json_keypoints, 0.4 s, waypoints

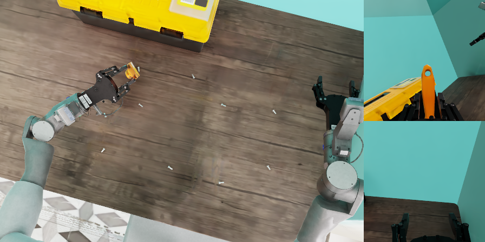R 576 -238 255, 95 12 -27, 12 -99 0, 70. L 472 272 217, 62 -72 31, -62 -70 -36, 31. Camera 167 43 1325, 20 5 -98, 26 -97 0
{"right": {"points": [461.4, -252.0, 288.2, 570.4, -193.1, 255.2, 581.5, -282.7, 255.4]}, "left": {"points": [396.9, 358.0, 179.9, 455.9, 254.3, 208.3, 487.8, 290.0, 226.5]}}

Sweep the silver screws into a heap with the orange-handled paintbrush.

{"left": {"points": [438.6, 351.4, 159.1, 519.3, 266.7, 187.6, 531.6, 282.1, 191.5]}}
